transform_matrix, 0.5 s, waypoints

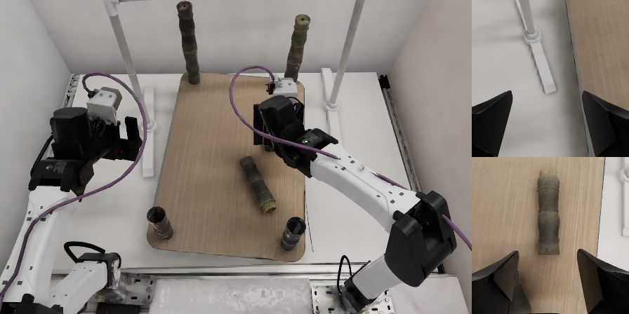R 374 -84 218, 82 7 -56, 10 -100 1, 67. L 305 285 248, 83 -15 -53, -16 -99 3, 80. Camera -141 -3 961, 50 1 -87, 5 -100 1
right matrix: 0.559 0.098 0.823 0.374 0.064 -0.995 0.075 -0.084 0.827 0.011 -0.562 0.218; gripper: 0.067
left matrix: 0.528 -0.162 0.834 0.305 -0.061 -0.986 -0.153 0.285 0.847 0.029 -0.531 0.248; gripper: 0.080

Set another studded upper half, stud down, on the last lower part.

right matrix: 0.559 0.098 0.823 0.374 0.065 -0.995 0.075 -0.084 0.826 0.011 -0.563 0.218; gripper: 0.066
left matrix: 0.507 -0.143 0.850 0.306 -0.071 -0.990 -0.124 0.291 0.859 0.003 -0.512 0.258
